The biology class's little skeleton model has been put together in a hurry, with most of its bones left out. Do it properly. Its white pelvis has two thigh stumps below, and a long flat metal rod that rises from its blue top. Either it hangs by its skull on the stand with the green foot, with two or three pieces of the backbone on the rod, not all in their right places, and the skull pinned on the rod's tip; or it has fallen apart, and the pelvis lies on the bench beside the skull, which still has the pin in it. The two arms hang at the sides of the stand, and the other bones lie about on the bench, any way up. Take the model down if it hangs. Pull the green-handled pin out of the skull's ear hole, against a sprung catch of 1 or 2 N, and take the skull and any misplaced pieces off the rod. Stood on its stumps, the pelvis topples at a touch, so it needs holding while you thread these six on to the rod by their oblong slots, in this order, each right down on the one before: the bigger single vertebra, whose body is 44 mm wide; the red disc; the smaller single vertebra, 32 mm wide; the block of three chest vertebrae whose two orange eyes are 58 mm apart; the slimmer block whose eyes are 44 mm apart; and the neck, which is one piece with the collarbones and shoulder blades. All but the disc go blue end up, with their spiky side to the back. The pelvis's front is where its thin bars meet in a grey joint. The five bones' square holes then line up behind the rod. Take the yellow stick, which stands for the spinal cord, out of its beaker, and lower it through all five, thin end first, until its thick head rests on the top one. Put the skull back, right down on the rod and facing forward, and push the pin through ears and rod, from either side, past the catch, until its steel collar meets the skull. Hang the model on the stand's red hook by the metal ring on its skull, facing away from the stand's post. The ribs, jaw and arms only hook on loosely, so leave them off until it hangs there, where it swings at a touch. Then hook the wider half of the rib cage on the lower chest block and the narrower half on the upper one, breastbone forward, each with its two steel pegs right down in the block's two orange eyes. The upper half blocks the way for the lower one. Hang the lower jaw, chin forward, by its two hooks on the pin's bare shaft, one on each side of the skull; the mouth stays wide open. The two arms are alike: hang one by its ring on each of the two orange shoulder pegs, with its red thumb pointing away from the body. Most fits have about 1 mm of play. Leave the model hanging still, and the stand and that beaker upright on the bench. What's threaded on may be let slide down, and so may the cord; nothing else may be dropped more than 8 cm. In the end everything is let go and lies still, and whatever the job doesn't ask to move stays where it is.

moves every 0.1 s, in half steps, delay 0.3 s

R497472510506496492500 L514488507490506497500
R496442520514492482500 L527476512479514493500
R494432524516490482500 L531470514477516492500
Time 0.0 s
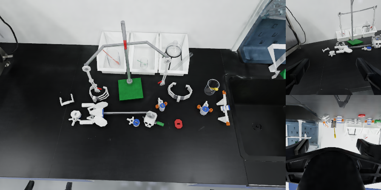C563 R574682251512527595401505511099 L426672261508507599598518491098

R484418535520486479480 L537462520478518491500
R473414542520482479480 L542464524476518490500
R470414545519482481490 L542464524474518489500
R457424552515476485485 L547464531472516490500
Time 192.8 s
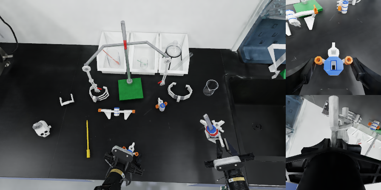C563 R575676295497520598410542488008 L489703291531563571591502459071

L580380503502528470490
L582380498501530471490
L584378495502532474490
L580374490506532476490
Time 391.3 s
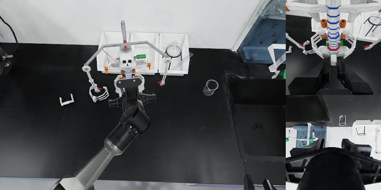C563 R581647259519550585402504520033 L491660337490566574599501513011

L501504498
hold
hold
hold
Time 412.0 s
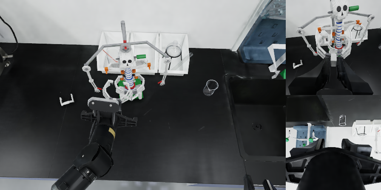C563 R581647259519550585402504520033 L480642318508549587599506488011

L524494506503474499490
L503490520505474503490
L489486530507474504490
L484484530509474505490
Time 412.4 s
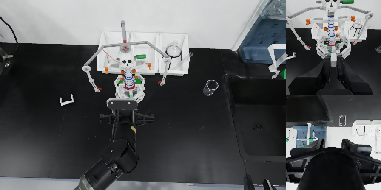C563 R581647259519550585402504520033 L491646318501554584600500498011

L473480529509480505490
L465470527510484507490
L460462524511486508490
L454458523511488508490
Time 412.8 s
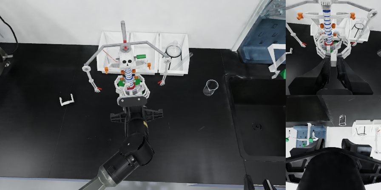C563 R581647259519550585402504520033 L496650322496555583600498506011

L450460521511488510490
L453460520511488510490
L457460522511490510490
L458460521511490510490
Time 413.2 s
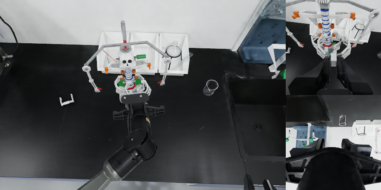C563 R581647259519550585402504520033 L497651325495556583600496508011

L457460513511490510490
L457458509511490510490
L459456505511490508490
L459456505511490508490
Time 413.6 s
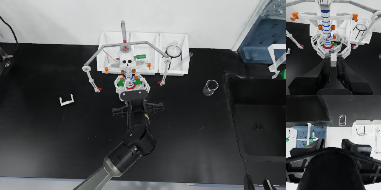C563 R581647259519550585402504520033 L497651328495556583600497509011

L459458505511490508490
L459458505511490508490
L464460504511490508490
L471464503510494507490
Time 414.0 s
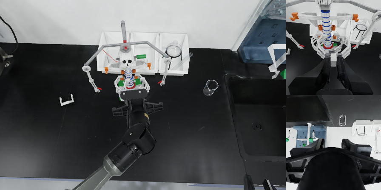C563 R581647259519550585402504520033 L496651328494556582600497509011

L481472501507496504490
L491484500
L497494501
hold
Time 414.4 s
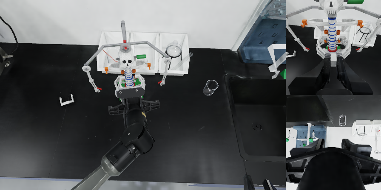C563 R581647259519550585402504520033 L492648329490553584599500512011

hold
hold
hold
hold
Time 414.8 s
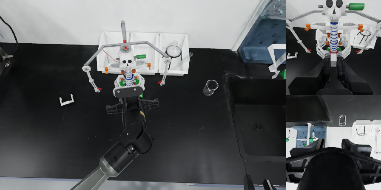C563 R581647259519550585402504520033 L492646329489552585599500513011

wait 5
L502502505
L501502512501500503490
L501502512
L499504511
L498504508
L499504506
L498504504
